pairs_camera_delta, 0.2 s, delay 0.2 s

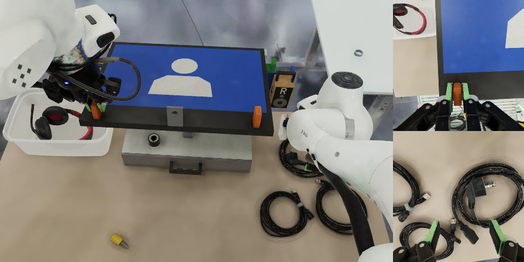R 343 82 1076, 0 58 82, 26 -79 56, 74. L -200 -52 706, 2 39 92, 100 6 -4, 13. Camera 1009, 0 -58 -82

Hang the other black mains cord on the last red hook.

R: position x=-1 y=+26 z=+34 rotation rx=+0.0 ry=+0.7 rz=+0.8 grip=-1 | L: position x=+0 y=+0 z=+0 grip=-13
